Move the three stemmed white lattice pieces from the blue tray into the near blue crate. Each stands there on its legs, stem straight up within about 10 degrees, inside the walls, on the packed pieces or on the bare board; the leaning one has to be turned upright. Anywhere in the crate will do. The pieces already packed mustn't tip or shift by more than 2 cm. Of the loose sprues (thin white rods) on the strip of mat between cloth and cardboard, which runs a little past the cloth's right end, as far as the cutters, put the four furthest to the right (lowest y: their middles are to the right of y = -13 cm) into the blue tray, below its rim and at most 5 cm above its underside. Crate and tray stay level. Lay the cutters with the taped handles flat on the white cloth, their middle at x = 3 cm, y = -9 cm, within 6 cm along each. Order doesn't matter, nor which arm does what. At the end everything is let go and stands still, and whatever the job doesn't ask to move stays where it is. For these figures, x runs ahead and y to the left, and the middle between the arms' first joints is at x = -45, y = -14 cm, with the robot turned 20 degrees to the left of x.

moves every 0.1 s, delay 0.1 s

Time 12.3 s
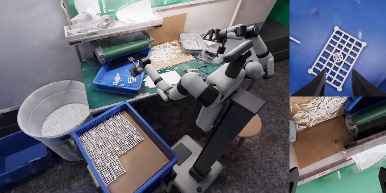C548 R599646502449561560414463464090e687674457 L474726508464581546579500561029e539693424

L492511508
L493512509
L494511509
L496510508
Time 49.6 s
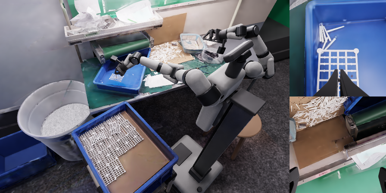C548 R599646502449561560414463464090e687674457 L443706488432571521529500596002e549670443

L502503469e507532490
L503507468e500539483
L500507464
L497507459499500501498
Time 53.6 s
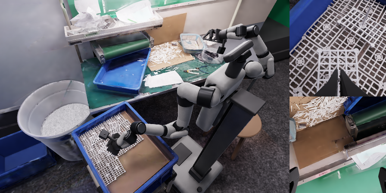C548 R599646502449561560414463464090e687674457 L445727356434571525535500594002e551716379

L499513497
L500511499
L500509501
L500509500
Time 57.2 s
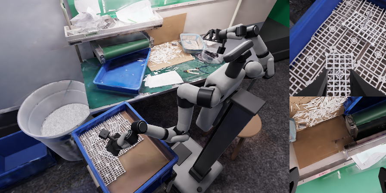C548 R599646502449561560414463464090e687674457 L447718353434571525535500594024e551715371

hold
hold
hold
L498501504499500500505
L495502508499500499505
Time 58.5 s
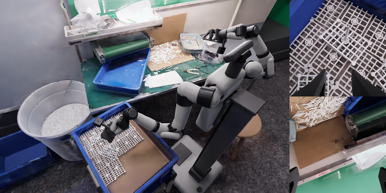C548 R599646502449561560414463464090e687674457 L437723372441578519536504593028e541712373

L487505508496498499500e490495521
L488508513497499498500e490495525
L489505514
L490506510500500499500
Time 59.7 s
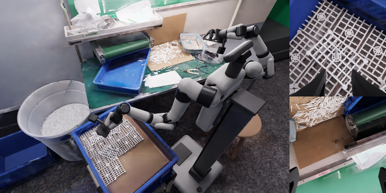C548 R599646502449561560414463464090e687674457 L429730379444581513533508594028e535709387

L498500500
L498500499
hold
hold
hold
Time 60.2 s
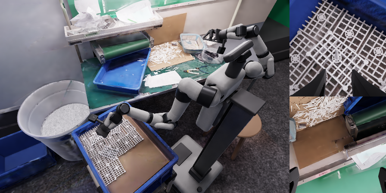C548 R599646502449561560414463464090e687674457 L429730379443581513534508594028e535708387

hold
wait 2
L498502500
L496504501
L494508502
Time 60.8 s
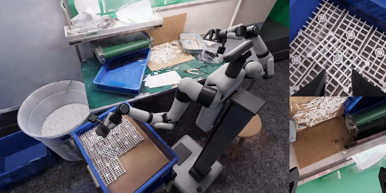C548 R599646502449561560414463464090e687674457 L428730379443581513533508594028e535708388

L492511503
L490514503
L488514503
L488513503
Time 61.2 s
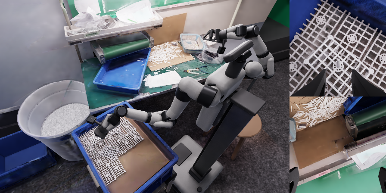C548 R599646502449561560414463464090e687674457 L424735380443581513534508594028e533707390

L489511503
L492508503
L495505502
L497502501500500500471
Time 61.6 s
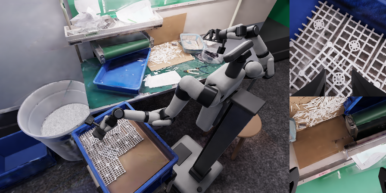C548 R599646502449561560414463464090e687674457 L421740381443581513534508594028e531704392

L499500500500500500471
L500499499500500501484
hold
hold
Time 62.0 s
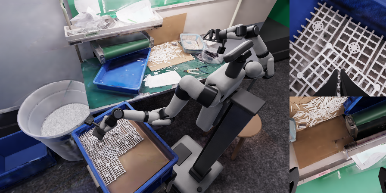C548 R599646502449561560414463464090e687674457 L420740381443581514534508594003e530704393

hold
L500496500
L501492501
L502484500
L502479499
L502477499
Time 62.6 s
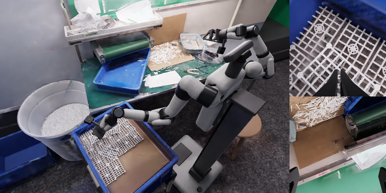C548 R599646502449561560414463464090e687674457 L420736381443581514533508594003e530704392

L502477497
L502481498
L502487498
L502494498
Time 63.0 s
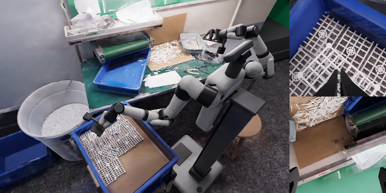C548 R599646502449561560414463464090e687674457 L421729381442581514534508594003e529703390

L501498498
hold
hold
hold
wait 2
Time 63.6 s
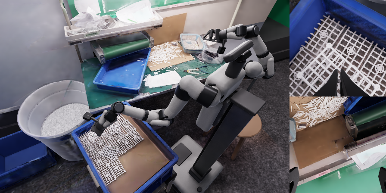C548 R599646502449561560414463464090e687674457 L421728381443581514533508594003e529704390

hold
hold
L503496497
L504493495
L507487489
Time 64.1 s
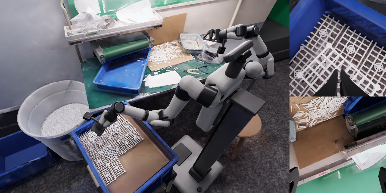C548 R599646502449561560414463464090e687674457 L422727381443581514533508594003e529704388

L510483486
L513480480
L515480478500499500497
L517485476500496501497e507506489
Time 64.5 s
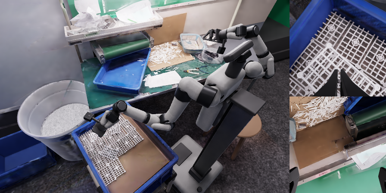C548 R599646502449561560414463464090e687674457 L426720375443581514533507594003e530705382

L518490474500494501497e510507498
L520497474501492501497
L521503475502492501497
L523504472502490502497
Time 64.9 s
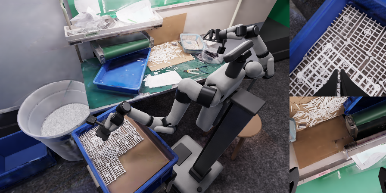C548 R599646502449561560414463464090e687674457 L433715365440579509526508596003e534708380

L523504472502490502497e517508517
L523504472502490502497e515506523
L522505475502491501497
L520500477502491502497
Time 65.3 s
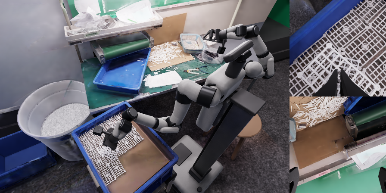C548 R599646502449561560414463464090e687674457 L443717353437578502511506599003e540711383

L521501473501490502497e509501520
L523504472502490502497e509500525
L522505475502490502497
L519499477502491503497
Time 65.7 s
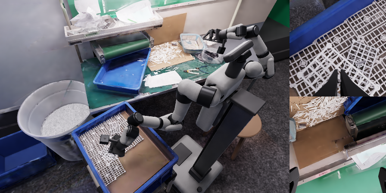C548 R599646502449561560414463464090e687674457 L452718343435576495497503600003e544712389

L520500474501490503497
L521502473501490502497e503496516
L522504473502490502497e501495518
L521504474502491502497
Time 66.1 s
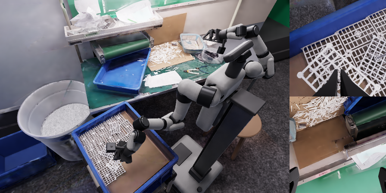C548 R599646502449561560414463464090e687674457 L460717331434574487483502598003e546712391

L518503477502492502497
L519506476501493502497
L519509476500494502497e504499505
L517517479500496501497e506499506
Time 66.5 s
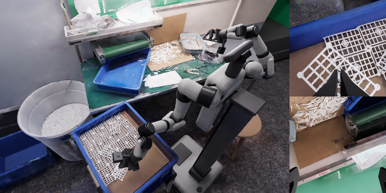C548 R599646502449561560414463464090e687674457 L468718322433572482472499596003e547711393

L516523481
L511527487
L510525489
L509518492
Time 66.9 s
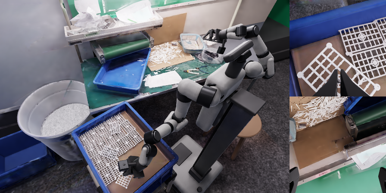C548 R599646502449561560414463464090e687674457 L473725315432571480470498595003e550712394

L504516496
L502515497
L503517498
L502510499
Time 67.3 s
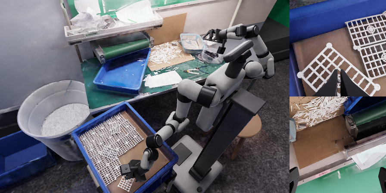C548 R599646502449561560414463464090e687674457 L474730314432571480470499595003e551712395

L502509499
L502509499
L502512499
L501511500
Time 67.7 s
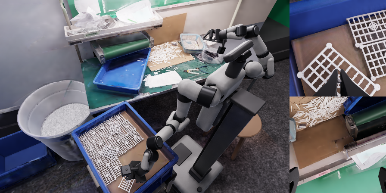C548 R599646502449561560414463464090e687674457 L475733313433571480470499595003e552712396

L501510499
L501509499
L501507499500499500523
L501504500500499500523
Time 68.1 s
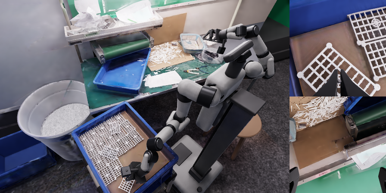C548 R599646502449561560414463464090e687674457 L475735313433571480470499595005e552712396

L501503500500500500519
L502503500
L501503500
L500502500
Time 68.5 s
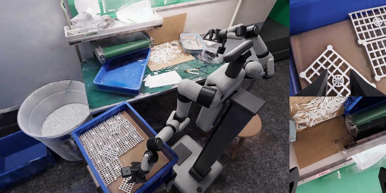C548 R599646502449561560414463464090e687674457 L475736313433571479469499595024e552712396

L501502500
hold
hold
hold
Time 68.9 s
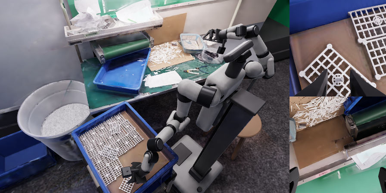C548 R599646502449561560414463464090e687674457 L475736313433571479470499595025e553712396

hold
L501496500
L502493500
L505485501
L507479502
L506473502
L506472502
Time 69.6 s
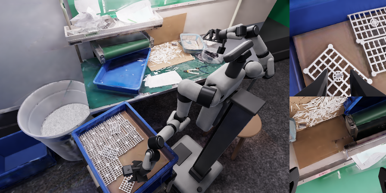C548 R599646502449561560414463464090e687674457 L477731314433571480469499595025e553712396

L502471501
L500473501
L499480501
L499484500
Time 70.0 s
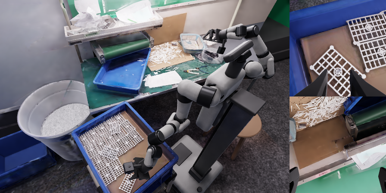C548 R599646502449561560414463464090e687674457 L479722314434572479469499595025e552713393

L499491501
L499494500
L499497501
L499497501
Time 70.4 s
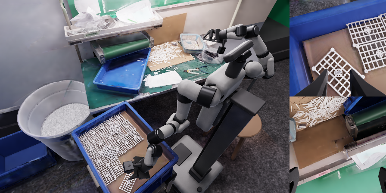C548 R599646502449561560414463464090e687674457 L479720314433572479469499595025e551713392

L499498501
L499497501
L500498501
hold
hold
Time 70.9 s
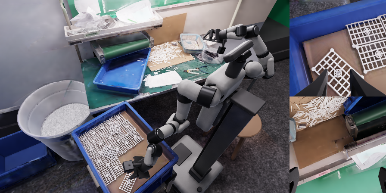C548 R599646502449561560414463464090e687674457 L479719314433571479469499595025e551713392

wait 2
R499500500e500500501
R497500501498500502500e499500502
R494500503495499504500e499499505
R489500504492498506500e498498509
R485498505490498507500e497497512
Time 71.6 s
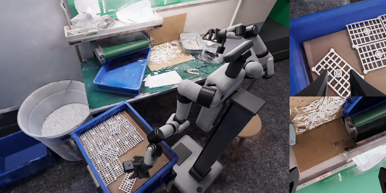C548 R598646503447563557415459466090e687673458 L479719314433571479469499595025e551713392

R482497506488498509500e496495514
R480497508486498510500e495495516
R479497510484499511500e494495517
R476497511482500511500e494493519
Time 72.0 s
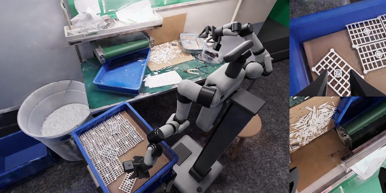C548 R591647506439565544421444473090e685672463 L479719314433571479469499595025e551713392

R475497513481500511500e493491520
R474499515480501510500e492490520
R473500516479503510500e492490520
R472503518478504509500e491489520
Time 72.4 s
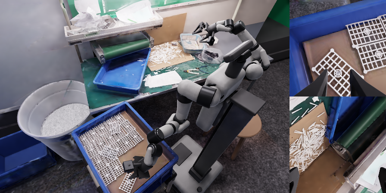C548 R581648512430566526430429493090e682669471 L479719314433571479469499595025e551713392

R473506520478506508500e491487520
R475510522478508506500e491486519
R476514522478510504500e491485518
R479519523477511502500e491484517
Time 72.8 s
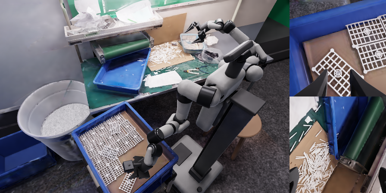C548 R570653520426566511438426524090e679665478 L479719314433571479469499595025e551713392

R482523523478513501500e491483516
R486528524480515499500e492482514
R491534522481516496500e492482513
R496538522482517494500e492481512
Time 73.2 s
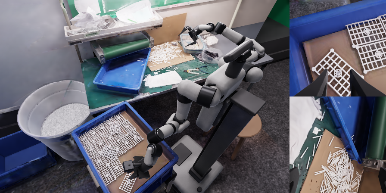C548 R564666529428569504445439558090e676659484 L479719314433571479469499595025e551713392

R502540520483517492500e493481510
R509541518485518490500e494481508
R515541515487518489500e495481506
R521540512489518488500e496481504
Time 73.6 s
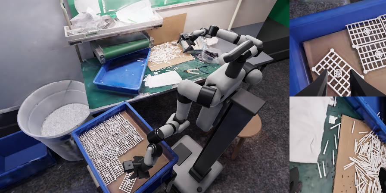C548 R566685535438579502456464582090e673652488 L479719314433571479469499595025e551713392

R527540509490518487500e497482503
R531538507491517487500e497483502
R534536504492516486500e498484501
R536532502493515486500e498485500
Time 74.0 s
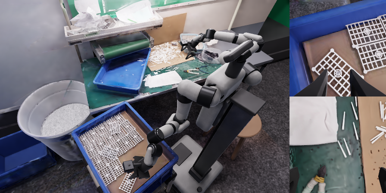C548 R577703537455589501473485595090e672646489 L479719314433571479469499595025e551713392

R535524500495513487500e499486499
R535519501497512488500e500487499
R534519498497511489500e500489498
R531518496497509490500e500491498
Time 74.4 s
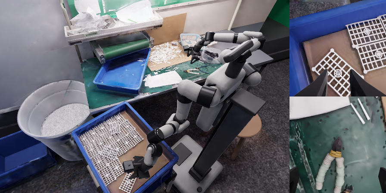C548 R590713537471596501488495599090e671641489 L479719314433571479469499595025e551713392

R525514496498507491500e499493499
R519510495498505493500e499495499
R508499503501503497500e499497499
R502494507e500497500
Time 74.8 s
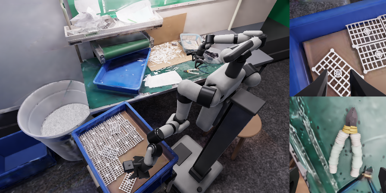C548 R600720534482598498496502600090e671639488 L479719314433571479469499595025e551713392

R502499504
R501500503
R501500503
R501499503
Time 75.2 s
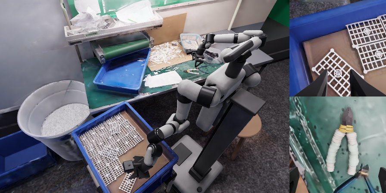C548 R600719534483598499497501600090e671638488 L479719314433571479469499595025e551713392

R501499502
R501499502
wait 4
R499505501500501500483
R498509501500501500483
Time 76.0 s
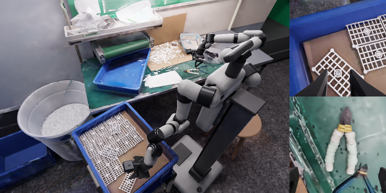C548 R600719535483599500498500600086e671639488 L479719314433571479469499595025e551713392

R495518502500502501492
R494526502499503501500
R493532502499503500500
R492533500498503500500
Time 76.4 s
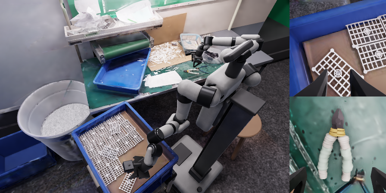C548 R599725539483598503501497600072e670648489 L479719314433571479469499595025e551713392

R492534495497502501500
R494532496498502501500
R497527496
R498523497
